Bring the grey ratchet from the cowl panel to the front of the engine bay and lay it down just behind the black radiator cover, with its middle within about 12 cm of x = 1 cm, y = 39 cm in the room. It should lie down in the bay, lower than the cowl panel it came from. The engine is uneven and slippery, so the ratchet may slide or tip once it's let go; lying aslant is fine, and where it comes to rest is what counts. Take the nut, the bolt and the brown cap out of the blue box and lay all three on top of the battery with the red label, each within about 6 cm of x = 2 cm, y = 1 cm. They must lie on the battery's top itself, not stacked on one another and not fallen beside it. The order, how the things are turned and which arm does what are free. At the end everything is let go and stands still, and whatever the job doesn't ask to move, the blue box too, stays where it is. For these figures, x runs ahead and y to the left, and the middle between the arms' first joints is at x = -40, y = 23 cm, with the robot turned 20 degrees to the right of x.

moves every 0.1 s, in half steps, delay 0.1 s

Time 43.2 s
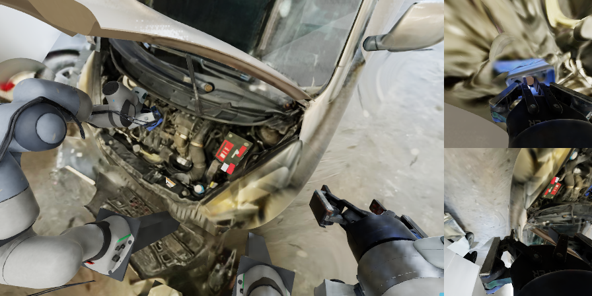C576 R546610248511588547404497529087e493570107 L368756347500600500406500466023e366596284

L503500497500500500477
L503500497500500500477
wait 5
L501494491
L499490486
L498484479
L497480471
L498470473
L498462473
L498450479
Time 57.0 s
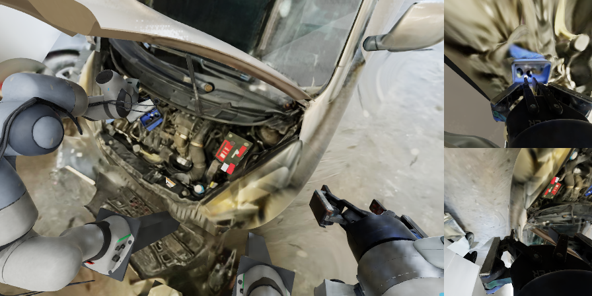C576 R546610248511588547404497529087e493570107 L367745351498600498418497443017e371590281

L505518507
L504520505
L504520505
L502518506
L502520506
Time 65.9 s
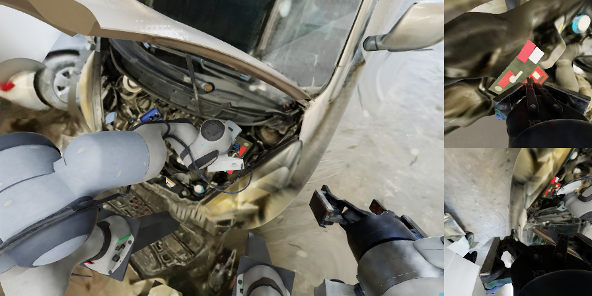C576 R546610248511588547404497529087e493570107 L475728291501600500400501492005e415575247

hold
L498498501501500502514
L497498499501500502512
L497494499499500503512
L497492499
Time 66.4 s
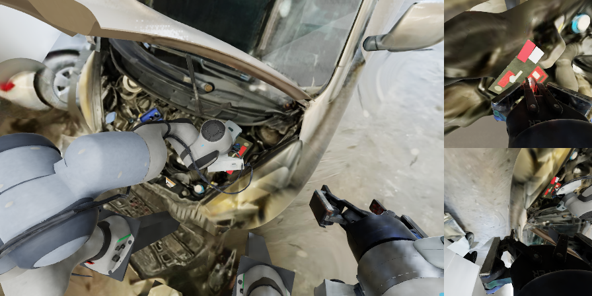C576 R546610248511588547404497529087e493570107 L475728291500600500400500492014e415575246

L498470501
L496450501
L481418512505500496500
L464390523510500492500
L437362535518502486500
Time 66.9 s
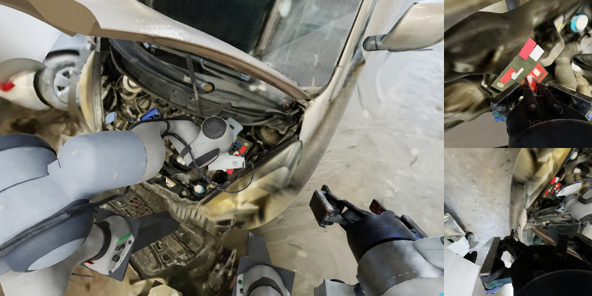C576 R546610248511588547404497529087e493570107 L476723294500600501400501491017e413572245

L411346541523502482500
L396344551526504479500
L385350558527504476500
L386372570527506476515
L390392581527506476515
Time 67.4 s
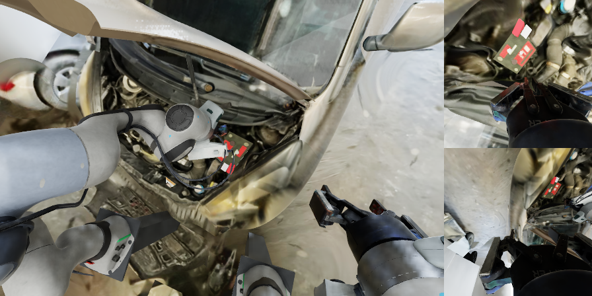C576 R546610248511588547404497529087e493570107 L465699307511598517401512491017e399558239

L401420588526506479515
L412440592525506482500
L426454587523504482500
L437462580519504484500
L447466572518504485500
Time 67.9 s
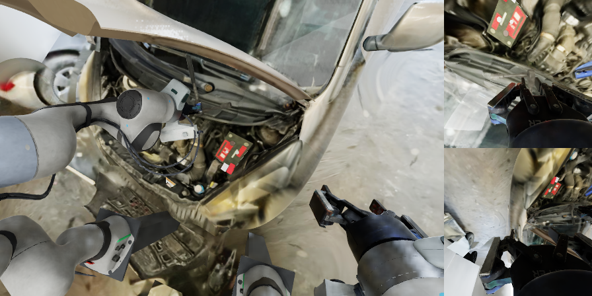C576 R546610248511588547404497529087e493570107 L448686327521592532403524496032e386552239

L453472568518502485500
L464488561516502485500
L475504557513502489500
L490520545508502493500
L502528538506500493500
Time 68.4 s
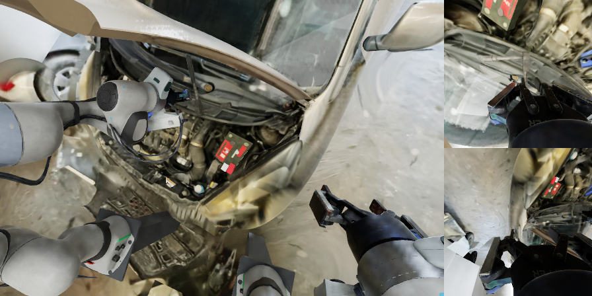C576 R546610248511588547404497529087e493570107 L440683339528588539405531499032e379553245

L512524530505500496500
L513518523505502496500
L509508518
L505500513
L502494510
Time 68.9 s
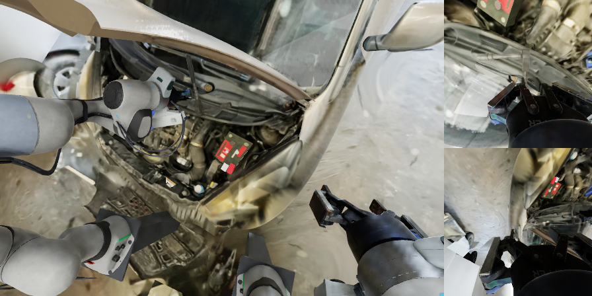C576 R546610248511588547404497529087e493570107 L441687343529587539405532500032e380557251

L500492506
L500492506
L500492506
L500492506
L500492506
L500494504
L499496503
hold
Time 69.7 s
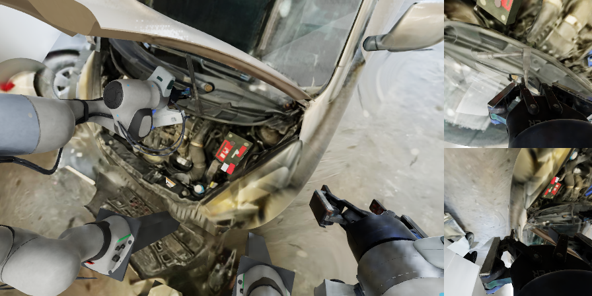C576 R546610248511588547404497529087e493570107 L442687344530587540405532500032e380557251

hold
hold
L501504502
L503510503
L504512505
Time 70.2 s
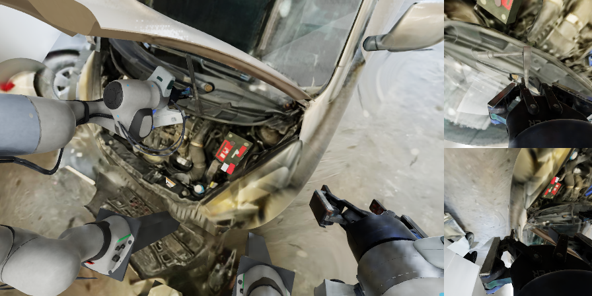C576 R546610248511588547404497529087e493570107 L442687344530586541405533501032e381557252

L507514508
L509514512
L511512513
L512514515
L510514515
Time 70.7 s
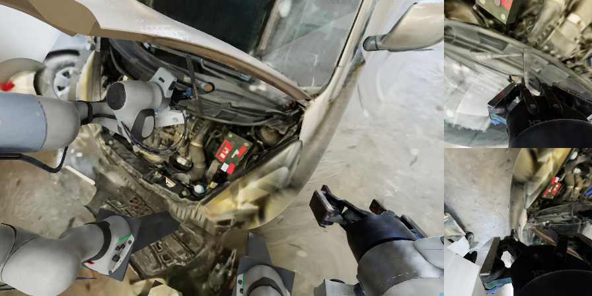C576 R546610248511588547404497529087e493570107 L443689344530586541406533501032e381559253

L508514514
L506514515
L507516517
L504514516
L505514517
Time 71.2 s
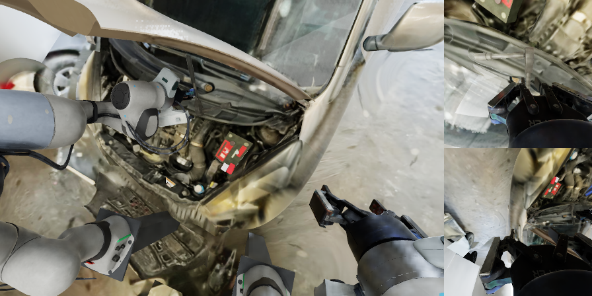C576 R546610248511588547404497529087e493570107 L444692345531586540406533501032e382561255

L505516517
L504514516
L504516516
L504516516
L504514516
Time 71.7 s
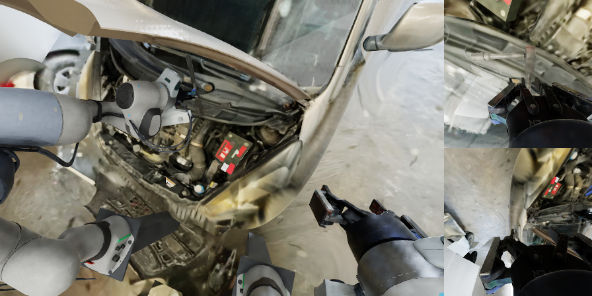C576 R546610248511588547404497529087e493570107 L446695347531586540406533501032e384563258

L504514516
L504514516
L503512514
L503512514
L502508512
